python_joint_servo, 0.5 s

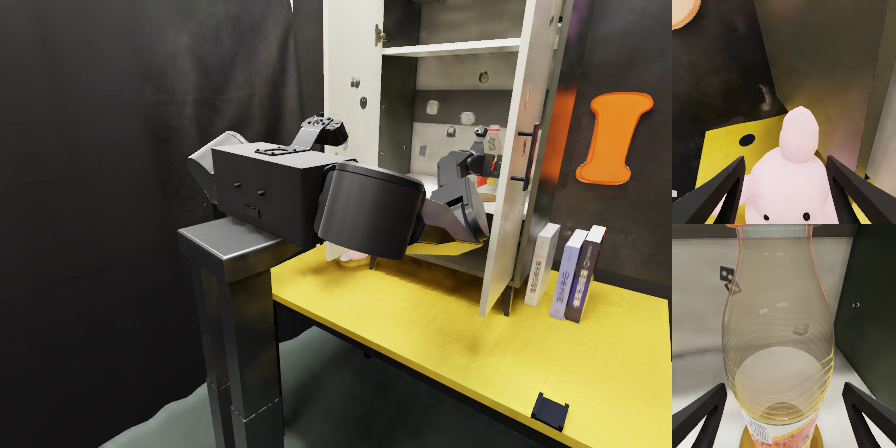R joints -69 -8 38 -46 -22 -34 30, 876 -21 446, 99 -4 -16, -4 -100 -1, 91. L joints 27 -42 -15 66 33 -18 -5, 712 422 224, 97 -19 -16, -22 -96 -18, 63. Torso joints 40. Base. Camera -250 -508 663, 65 67 -34, 72 -70 0
right.servo_j([-1.203, -0.137, 0.660, -0.797, -0.391, -0.597, 0.522])
right.gripper.move(0.091)
left.servo_j([0.463, -0.729, -0.256, 1.145, 0.568, -0.322, -0.087])
left.gripper.move(0.063)
torso.move(0.040)
base.move(0.000, 0.000, 0.000)

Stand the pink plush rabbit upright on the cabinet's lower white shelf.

right.servo_j([-1.107, -0.031, 0.808, -1.163, -0.338, -0.778, 0.750])
right.gripper.move(0.092)
left.servo_j([0.623, -0.649, -0.329, 0.934, 0.503, -0.360, -0.028])
left.gripper.move(0.064)
